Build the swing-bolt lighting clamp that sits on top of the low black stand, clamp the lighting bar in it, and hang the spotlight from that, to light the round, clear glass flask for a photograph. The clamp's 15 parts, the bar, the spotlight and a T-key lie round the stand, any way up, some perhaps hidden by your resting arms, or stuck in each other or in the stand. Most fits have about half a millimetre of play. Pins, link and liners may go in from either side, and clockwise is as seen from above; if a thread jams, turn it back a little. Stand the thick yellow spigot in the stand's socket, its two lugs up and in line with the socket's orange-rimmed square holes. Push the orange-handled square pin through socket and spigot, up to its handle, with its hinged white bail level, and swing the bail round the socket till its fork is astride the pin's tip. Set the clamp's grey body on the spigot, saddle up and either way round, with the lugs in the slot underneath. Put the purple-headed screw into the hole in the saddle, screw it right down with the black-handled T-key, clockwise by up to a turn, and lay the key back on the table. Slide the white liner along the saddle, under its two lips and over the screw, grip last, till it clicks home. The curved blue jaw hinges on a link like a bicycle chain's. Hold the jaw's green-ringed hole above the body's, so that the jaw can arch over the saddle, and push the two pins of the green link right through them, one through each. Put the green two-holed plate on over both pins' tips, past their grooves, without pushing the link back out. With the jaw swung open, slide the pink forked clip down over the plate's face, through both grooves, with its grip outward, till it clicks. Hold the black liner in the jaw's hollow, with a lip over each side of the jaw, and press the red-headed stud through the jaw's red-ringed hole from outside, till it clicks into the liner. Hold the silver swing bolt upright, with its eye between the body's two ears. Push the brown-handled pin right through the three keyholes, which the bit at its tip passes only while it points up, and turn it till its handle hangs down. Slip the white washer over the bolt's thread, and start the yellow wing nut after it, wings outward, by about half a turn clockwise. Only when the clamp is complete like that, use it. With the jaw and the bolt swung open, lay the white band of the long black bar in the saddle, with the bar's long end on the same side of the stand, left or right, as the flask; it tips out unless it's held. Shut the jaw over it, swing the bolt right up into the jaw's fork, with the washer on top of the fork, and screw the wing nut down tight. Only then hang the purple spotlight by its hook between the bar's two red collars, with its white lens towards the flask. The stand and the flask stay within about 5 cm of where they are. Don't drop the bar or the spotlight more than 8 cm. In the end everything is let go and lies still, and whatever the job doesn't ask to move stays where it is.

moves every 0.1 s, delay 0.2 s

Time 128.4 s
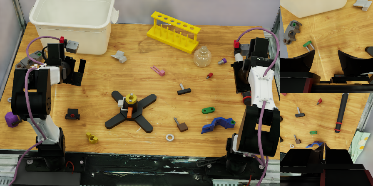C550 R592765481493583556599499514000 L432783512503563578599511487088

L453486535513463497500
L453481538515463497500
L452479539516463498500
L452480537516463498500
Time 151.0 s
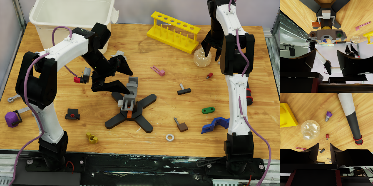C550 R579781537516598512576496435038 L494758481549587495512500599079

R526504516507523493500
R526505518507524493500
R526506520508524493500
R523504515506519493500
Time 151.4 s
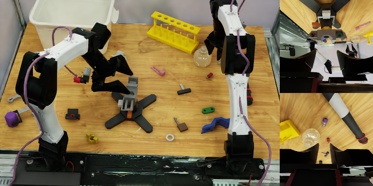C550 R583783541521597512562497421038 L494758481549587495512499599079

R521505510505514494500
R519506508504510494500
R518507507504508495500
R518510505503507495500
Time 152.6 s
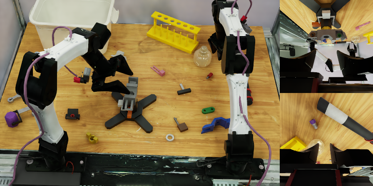C550 R587788546527595514544501410038 L494758481549587495512499599079

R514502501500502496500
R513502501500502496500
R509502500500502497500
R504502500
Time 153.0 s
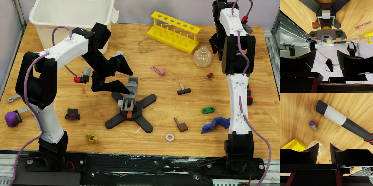C550 R590788546529595514543500410038 L494758481549587495512499599079

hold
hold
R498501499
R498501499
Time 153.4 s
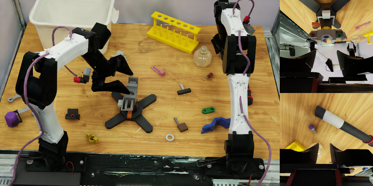C550 R591789546531594514542499409038 L494758481549587495512499599079

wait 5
R498497507502493498500
R498495513504487495500
R499493520505482493500
R501491523506478491500
R500488526507477490500
R501487526508477490500
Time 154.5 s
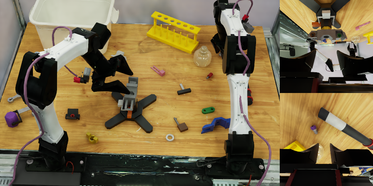C550 R592789549533593519550500414038 L494758481549587495512499599079

R501488523507481491500
R502492518505485493500
R503491516505488494500
R503494514505490495500
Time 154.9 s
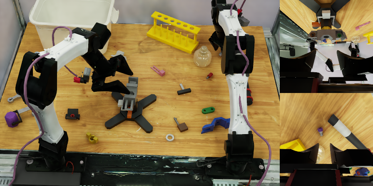C550 R592789554534590528564500423038 L494758481549587495512499599079

R503497513504492496500
R503499512504492496500
R503495512505493497500
R503496510504495497500
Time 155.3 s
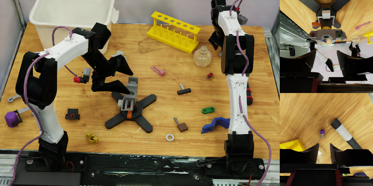C550 R592790557535588532569499428038 L494758481549587495512499599079

R502493508503496498500
R501488509504497498500
R502488508504497498500
R501488508504497498500
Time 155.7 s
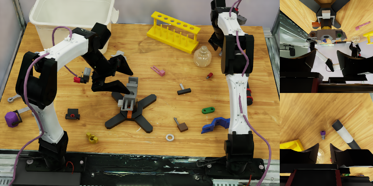C550 R592791557535588533571498429038 L494758481549587495512499599079

R502489507504498498500
R501490506503499499500
R501490504
R500491503
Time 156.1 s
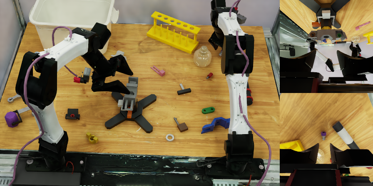C550 R593791559535587535572499431038 L494758481549587495512499599079

R500494501
R500496500
R500497499
R500497499
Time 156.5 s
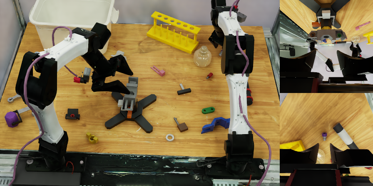C550 R593790559535586536572499431038 L494758481549587495512499599079

R499497499
R499497499
R500497499
R500497499
R500497499
R499497499
R500497499
R500498499
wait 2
R500502499
R500502499
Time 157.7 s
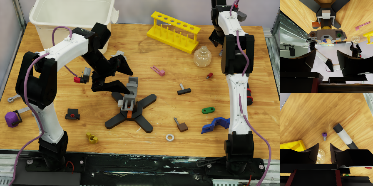C550 R593788559535586537572500431038 L494758481549587495512499599079

R500502499
hold
hold
hold
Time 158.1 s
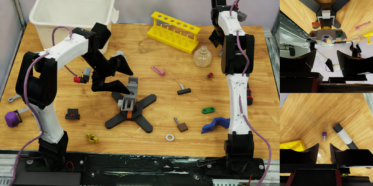C550 R593789559535586537572500431038 L494758481549587495512499599079

R501510502
R502517503
R502523504
R502527505
R501528505
R501528505
R502530504
R502533503
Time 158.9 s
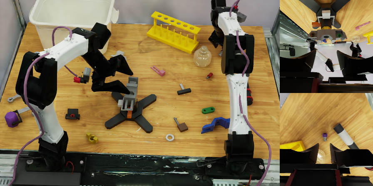C550 R593790560535585538572501431038 L494758481549587495512499599079

R503535502
R503537502
R503537500497500500500
R503536499496500500500
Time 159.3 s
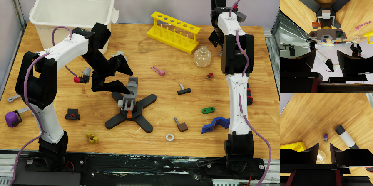C550 R593791562535585540572502431038 L494758481549587495512499599079

R503533498496500500500
R503529500497500500500
R503528500497500500500
R503528499497500500500
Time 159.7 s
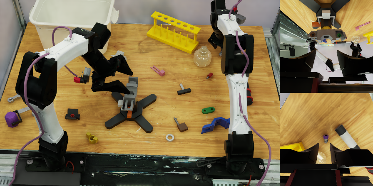C550 R593793562535585540572502431038 L494758481549587495512499599079

R503527497496500500500
R503520497496500500500
R502508499
R501498502
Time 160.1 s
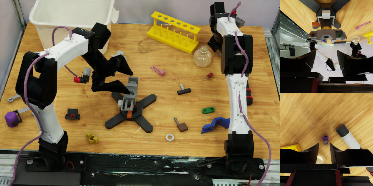C550 R593800561536586536572499431038 L494758481549587495512499599079

R501497502
R501497502
R500497502
R499497501
R499497500
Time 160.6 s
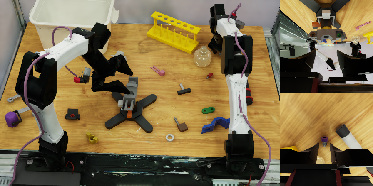C550 R594801561536586536572499431038 L494758481549587495512499599079

R498497499
R498497499
R498497499
R498497499
R498498499
R498498500
R499497500
R498498500
R498499500
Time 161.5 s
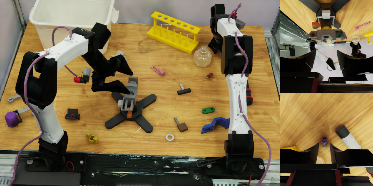C550 R594800561536586536572499431038 L494758481549587495512499599079

hold
hold
R500499500501500500462
R500499500501500500462
R500499500501500500475
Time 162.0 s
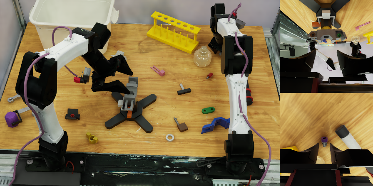C550 R594800561536586536572499431025 L494758481549587495512499599079

R500499500501500500485
R500499500501500500485
R500499500501500500485
hold
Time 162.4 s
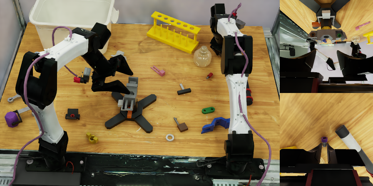C550 R594800561536586536572499431016 L494758481549587495512499599079

hold
hold
hold
R499484499 L500500500500500500460
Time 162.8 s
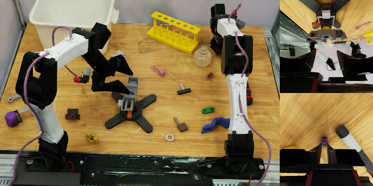C550 R594800561536586537572500431016 L494758481549587495512499599079

R498469499 L500500500500500500460
R497455499500499500490 L500500500500500500470
R498453500
R494451495503494498490
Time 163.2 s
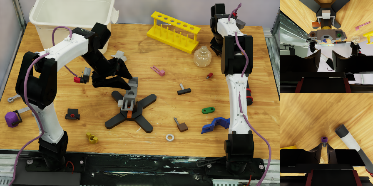C550 R594797561536586536572499431016 L494758481549587495512499599039

R489455485502489497490
R486454482502487496490
R480449486507482496490
R477450489510478495490
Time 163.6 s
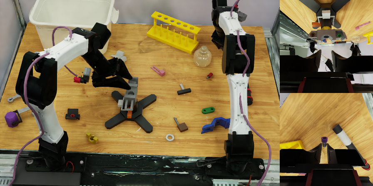C550 R593786557535586538576498435016 L494758481549587495512499599038

R482465492508482496490
R480467495510480496490
R479468497511478495490
R476471489511475494490
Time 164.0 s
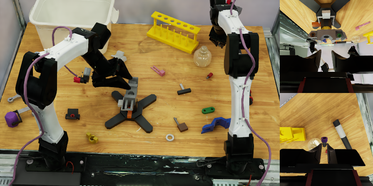C550 R587774552530582549586498450016 L494758481549587495512499599038

R472464489513473494490
R470461492515472494490
R471462493515472494490
R471468493514471494490
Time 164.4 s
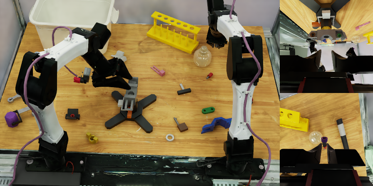C550 R580769543521578559596496471016 L494758481549587495512499599038

R471473491513471494490
R471476490513471494490
R470476490514471494490
R469475490514471495490
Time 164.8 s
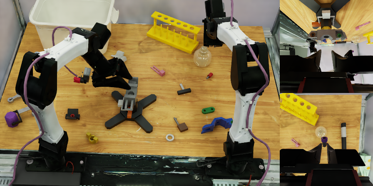C550 R573763537508572569600492497016 L494758481549587495512499599038

R468476490514471495490
R467477490514471495490
R467480489514470495490
R469483489513472495490 L511498510504504498500
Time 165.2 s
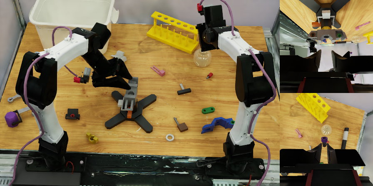C550 R566758530493566575596485522016 L494758481549587495512499599038

R471485491512474496490 L523496519508508496500
R474486494511478497490 L530495525511511495500
R474488494511478497490 L536493529514514493500
R474490492511478497490 L538490528515516493500
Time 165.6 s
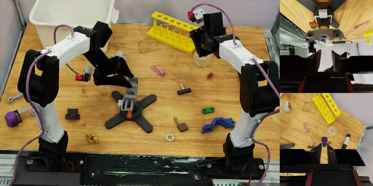C550 R559756523477560576587478544016 L498759487550586496515495599038

R475490492510479497490 L535489526515515493500
R474490492510479498490 L536489527516515492500
R473491492510478498490 L536490526516516492500
R474493492510479498490 L534490525515515492500
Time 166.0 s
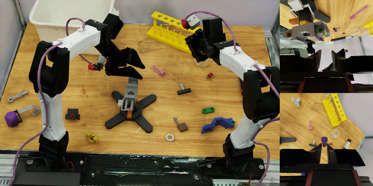C550 R554756519467558574578472556016 L507757495554584500524485596038

R473497490510479498490 L536489526516516492500
R474497491510479498490 L535490523515516493500
R475498492510480499490 L534489521515515493500
R479495496508484500490 L526491514512513494500
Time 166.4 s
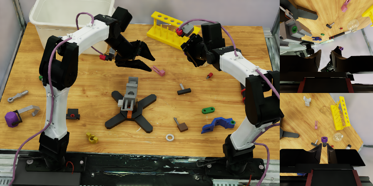C550 R549758514456556570565466568016 L516756504559581503533473590038

R481498498508487500490 L522496508510511495500
R482501499507488500490 L520498504508509496500
R483504499507489501490 L521499504508508496500
R485503500506490501490 L521499503507507497500
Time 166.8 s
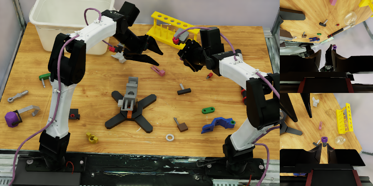C550 R545761511449555567556462574016 L522755509562578504539465585038

R486500502506491502490 L519498503507506497500
R486498503506492502490 L517497503506506497500
R486498502505492502490 L515497503506506497500
R486500501505493502490 L515498503506505497500
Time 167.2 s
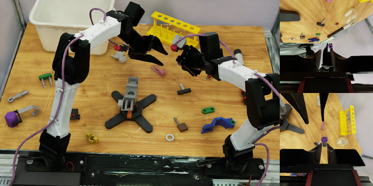C550 R544764509446554564551460576016 L526756511563577504541462583038

R487501501504493502490 L514499502506505497500
R488499502504494502490 L512498500506505497500
R490496504504495502490 L510496500505505497500
R490494505503496503490 L508495500505504498500
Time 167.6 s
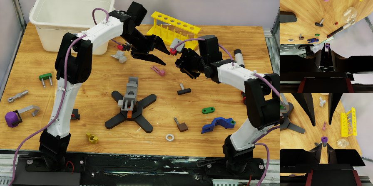C550 R543766508444554563548458577016 L528757511564577504542461582038

R491494505503496503490 L508495500505504498500
R491495504502497503490 L507496499505504498500
R491495504502497502490 L507496498504504498500
R493497504502497502490 L506496499504504498500
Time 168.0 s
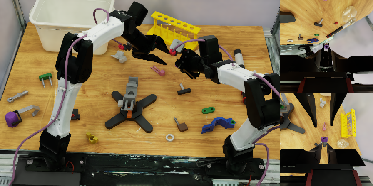C550 R542765509443552563547457577016 L529757511564576504543460581038

R494498503 L505497500503502499500
R497499503 L502498500
R499500502
hold
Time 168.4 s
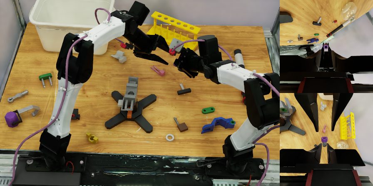C550 R540765509440550563546457578016 L530756511565575505544457578038

R501499502
R501498502
R501498502
R500498501
R500497501
R500498501
R501498501
hold
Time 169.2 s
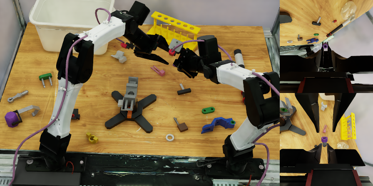C550 R540765509440550562545457578016 L530756511566575505544456578038

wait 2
L503504498
L506507497
L507508497
L508509498
L507508500
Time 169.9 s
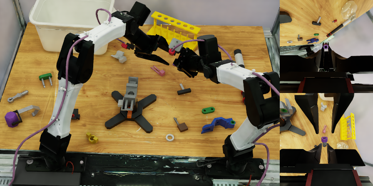C550 R540765509440550562545457578016 L532757510566575504545456578038

L506510501
L507512501498497501500
L507513501498497501500
L507513502498498501500
